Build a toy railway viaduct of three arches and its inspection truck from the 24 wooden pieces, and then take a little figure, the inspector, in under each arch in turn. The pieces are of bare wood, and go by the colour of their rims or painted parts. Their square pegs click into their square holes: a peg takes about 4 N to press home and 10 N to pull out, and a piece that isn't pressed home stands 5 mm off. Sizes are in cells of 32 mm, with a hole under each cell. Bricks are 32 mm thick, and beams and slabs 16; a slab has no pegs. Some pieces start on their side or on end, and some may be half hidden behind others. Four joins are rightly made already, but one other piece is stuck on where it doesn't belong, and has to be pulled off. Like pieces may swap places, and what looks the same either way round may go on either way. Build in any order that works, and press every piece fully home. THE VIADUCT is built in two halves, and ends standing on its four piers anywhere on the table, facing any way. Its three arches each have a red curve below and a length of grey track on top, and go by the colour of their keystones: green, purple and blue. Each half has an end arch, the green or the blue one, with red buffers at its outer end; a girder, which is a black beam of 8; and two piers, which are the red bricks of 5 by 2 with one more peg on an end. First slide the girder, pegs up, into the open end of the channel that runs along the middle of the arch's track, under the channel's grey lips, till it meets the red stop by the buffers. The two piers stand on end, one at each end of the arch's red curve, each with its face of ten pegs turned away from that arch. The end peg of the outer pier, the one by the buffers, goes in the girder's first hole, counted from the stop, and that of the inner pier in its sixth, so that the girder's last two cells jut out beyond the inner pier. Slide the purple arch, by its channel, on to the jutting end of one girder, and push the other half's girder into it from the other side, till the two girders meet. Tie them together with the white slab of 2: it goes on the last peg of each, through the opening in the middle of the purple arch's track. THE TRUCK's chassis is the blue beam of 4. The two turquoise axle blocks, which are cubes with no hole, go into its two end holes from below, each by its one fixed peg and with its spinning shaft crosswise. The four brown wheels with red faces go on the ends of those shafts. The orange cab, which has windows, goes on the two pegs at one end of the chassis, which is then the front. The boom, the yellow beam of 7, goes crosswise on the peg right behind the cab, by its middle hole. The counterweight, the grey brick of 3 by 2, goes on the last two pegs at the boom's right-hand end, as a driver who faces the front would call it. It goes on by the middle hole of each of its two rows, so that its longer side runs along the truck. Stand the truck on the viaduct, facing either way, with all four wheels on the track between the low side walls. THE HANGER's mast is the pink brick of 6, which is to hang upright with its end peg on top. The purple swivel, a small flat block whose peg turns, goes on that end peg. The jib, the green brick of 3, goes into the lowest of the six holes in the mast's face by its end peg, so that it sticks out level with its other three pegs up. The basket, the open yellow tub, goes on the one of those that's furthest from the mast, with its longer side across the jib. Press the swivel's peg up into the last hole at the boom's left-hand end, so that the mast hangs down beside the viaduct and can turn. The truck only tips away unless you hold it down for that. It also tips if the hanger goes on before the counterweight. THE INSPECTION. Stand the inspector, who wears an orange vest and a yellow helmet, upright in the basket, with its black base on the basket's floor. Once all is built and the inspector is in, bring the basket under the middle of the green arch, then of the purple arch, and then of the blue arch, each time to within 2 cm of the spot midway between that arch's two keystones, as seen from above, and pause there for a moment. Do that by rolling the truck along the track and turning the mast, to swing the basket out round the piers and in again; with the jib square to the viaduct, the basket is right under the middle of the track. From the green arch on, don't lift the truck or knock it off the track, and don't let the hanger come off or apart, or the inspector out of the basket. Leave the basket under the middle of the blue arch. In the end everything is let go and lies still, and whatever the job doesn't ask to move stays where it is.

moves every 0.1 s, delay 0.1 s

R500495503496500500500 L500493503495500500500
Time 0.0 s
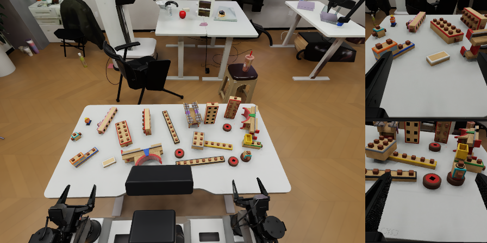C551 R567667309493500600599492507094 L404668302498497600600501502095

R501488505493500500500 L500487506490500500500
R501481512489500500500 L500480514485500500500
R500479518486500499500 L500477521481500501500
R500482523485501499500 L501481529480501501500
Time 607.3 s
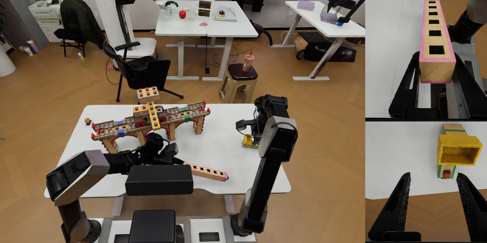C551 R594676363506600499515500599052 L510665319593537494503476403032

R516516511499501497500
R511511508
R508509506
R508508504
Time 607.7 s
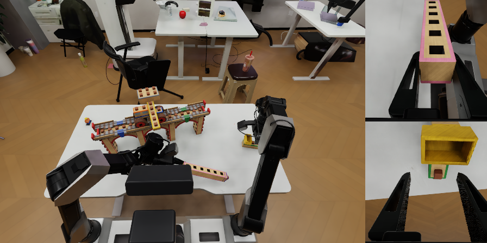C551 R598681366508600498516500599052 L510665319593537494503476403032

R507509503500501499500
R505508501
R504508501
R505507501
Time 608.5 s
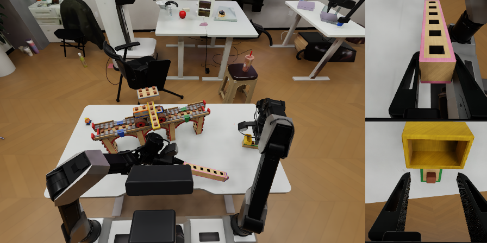C551 R600686368509600499516500599052 L510665319593537494503476403032

R502501499
hold
hold
hold
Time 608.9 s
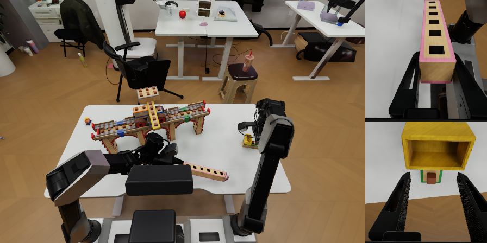C551 R601686368510600498516500599052 L510665319593537494503476403032

hold
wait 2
R501505500
R503511499501501499500
R503517498
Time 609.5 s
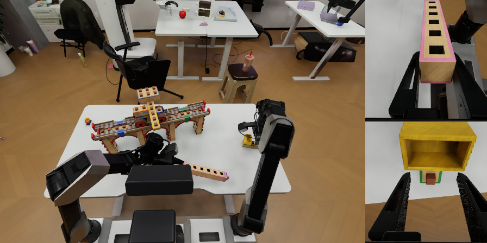C551 R601688369510599499516499599052 L510665319593537494503476403032

R503518497
R502515497
R501512498
R501510499
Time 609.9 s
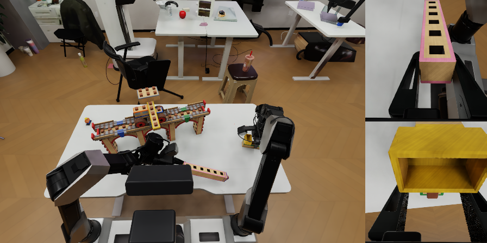C551 R602694368511599499517499599052 L510665319593537494503476403032

R501509499
R501508499
R500506499
R500506500
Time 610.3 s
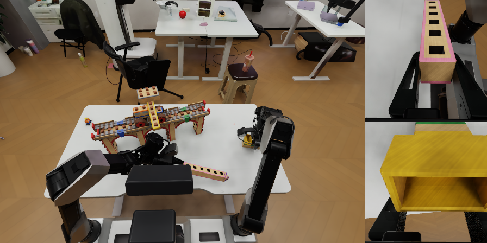C551 R603698368511599499517499599052 L510665319593537494503476403032

R501507500
R501506499
R500504499499501501460
R500502500499501500460
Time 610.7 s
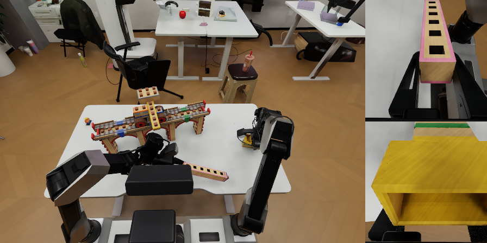C551 R603699368511599499517499599045 L510665319593537494503476403032

R500501500500500500463
R499501500500500500470
R500500501500500500470
R500500501500500500470
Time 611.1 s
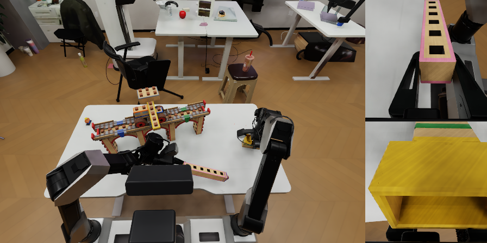C551 R603700368510599499517499599031 L510665319593537494503476403032

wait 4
L499491504499499495490
L497483509499498491490
R500492500 L494474514499497486490
R500483500 L493469516499497483490
R493469505505502501490 L492466517500497482490
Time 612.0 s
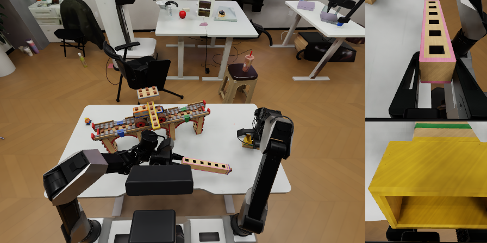C551 R603699367510599497517501599031 L509656323597522496502475403032

R485459510511504503490 L492467517499496483490
R477459513513505505490 L493474514499497486490
R473465513513505506490 L494482510500498490490
R474473511512504506490 L496489508500498493490
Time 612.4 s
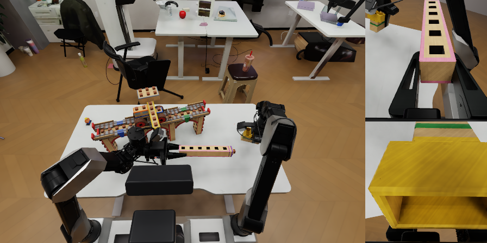C551 R595685371503599510525490596031 L506642329600498501500475403032

R473475510511503506490 L498496505499499496490
R471475510511503508490 L499502503
R471477509510503508490 L499503501
R471478508510502508490 L500503501
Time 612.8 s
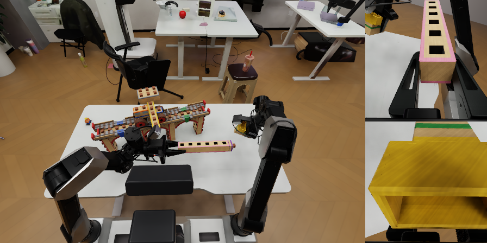C551 R585677375493597523533481592031 L506641330600494502500475403032

R468478509510502509490 L500503500
R469478508509502509490 L500503500
R468478507509501510490
R467478506509500511490
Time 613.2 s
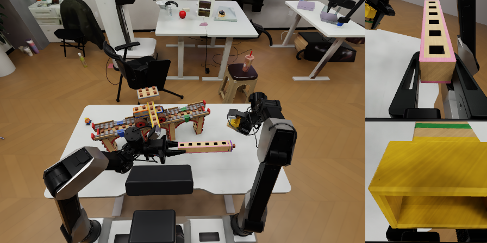C551 R574671377482593533539476589031 L506641330600494502500474403032

R467478505508500511490
R467478503507500511490
R466478502507499512490
R466477501507499512490
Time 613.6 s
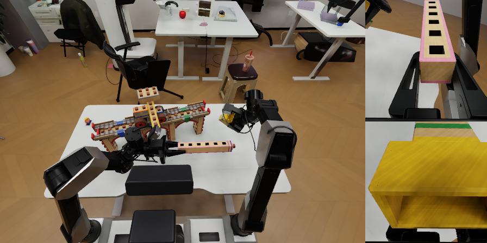C551 R561664379468586540544476587031 L506641330600494502500474403032

R467476498506498512490
R467475496505498512490
R468475496505498512490
R467475494505497512490
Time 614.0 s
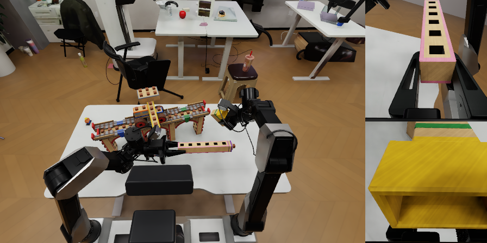C551 R546655378451575545547480586031 L506641330600494502500474403032

R468475492504497512490
R468475491503496513490
R469474489503496513490
R470475487502496512490
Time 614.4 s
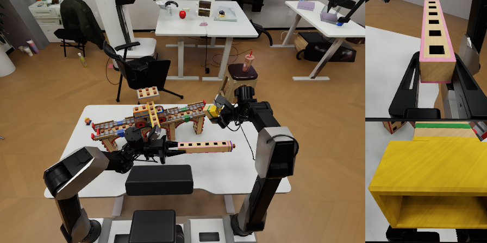C551 R534646375437564544547487587031 L506641330600494502500474403032

R470474485502495512490
R471474484501494512490
R472475482501494512490
R474475482501495512490
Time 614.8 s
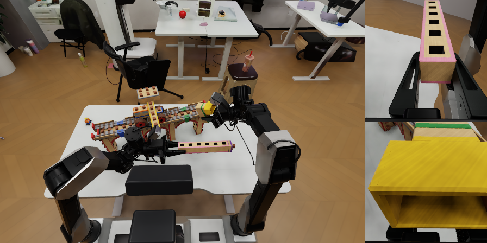C551 R523638370424552539543496590031 L506641330600494502500474403032

R475475478500493512490
R475476476499492512490
R477478478499493511490
R478479475499492510490
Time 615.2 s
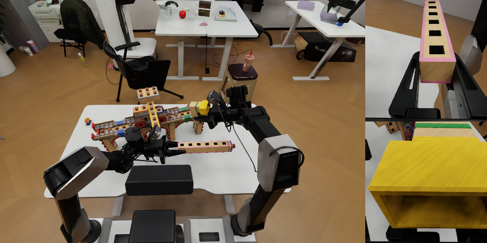C551 R515631362414541531536505593031 L506641330600494502500474403032

R477480472498490511490
R480482474498491509490
R482485472497491508490
R482486469496489509490
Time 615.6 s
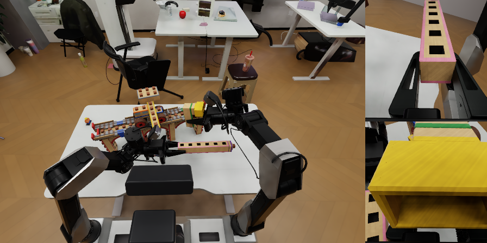C551 R507624353407531518524514596031 L506641330600494502500474403032

R485489472497490508490
R488493476498492506490
R491495477498493505490
R492496478498493505490
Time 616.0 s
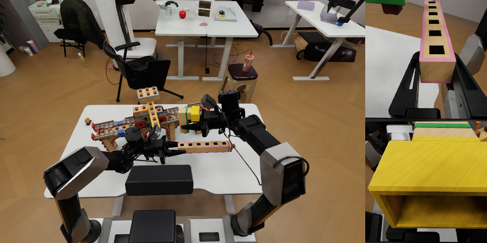C551 R501622343403522505510522597031 L506641330600494502500474403032

R494496482498494504490
R495497485499495503490
R497496489500497502490
R499499492
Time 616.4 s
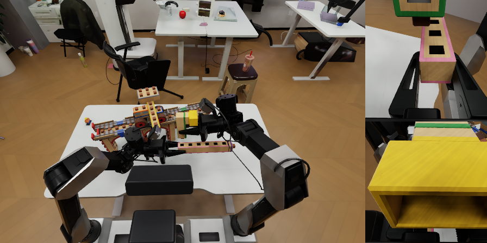C551 R499622338402518498502525597031 L506641330600494502500474403032

R500501493
R500503493500498501490
R500504493
R500503494
